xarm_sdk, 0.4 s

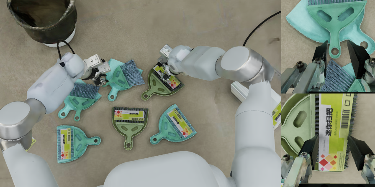R 509 -192 52, 13 6 -99, 52 -85 2, 45. L 539 84 89, 7 -37 -93, -99 -17 -1, 28. Camera 88 22 1473, 25 -5 -97, -20 -98 0
right.set_servo_cartesian([508.7, -192.1, 51.7, 178.9, -8.1, 31.8])
right.set_gripper_position(379)
left.set_servo_cartesian([538.8, 84.1, 88.8, -179.3, -22.2, -80.6])
left.set_gripper_position(239)

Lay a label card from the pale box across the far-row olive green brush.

right.set_servo_cartesian([509.1, -194.3, 48.9, 178.4, -7.4, 31.8])
right.set_gripper_position(338)
left.set_servo_cartesian([538.8, 84.0, 88.9, -179.3, -22.1, -80.6])
left.set_gripper_position(246)
